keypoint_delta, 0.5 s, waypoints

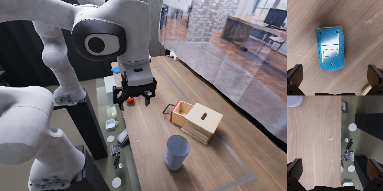R -34 357 348, -3 100 0, -96 -3 -28, 85. L -39 554 826, 1 100 -1, -49 0 -87, 85. Camera 658, 0 66 75, 100 0 0

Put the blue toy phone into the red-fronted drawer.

L512524501506501498491500506
